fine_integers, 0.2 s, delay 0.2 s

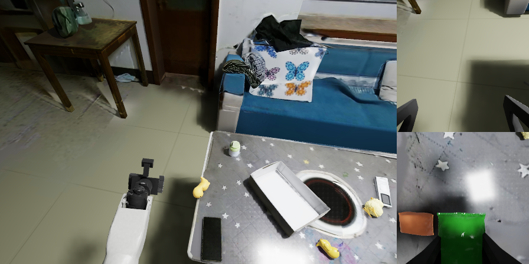R 333 -778 119, 9 24 -97, 91 -42 -1, 36. L 596 275 116, 77 7 -64, -3 -99 -15, 89. Base. Camera 158 61 856, 69 1 -72, 1 -100 0
33322,-77808,11860,-25110,-15974,-3124,3641,59577,27533,11553,-27338,1374,-12788,8913,0,0,0

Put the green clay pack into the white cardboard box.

35335,-72651,11800,-24176,-17511,-2535,0,59593,27531,11573,-27335,1375,-12795,8976,-2,0,-2
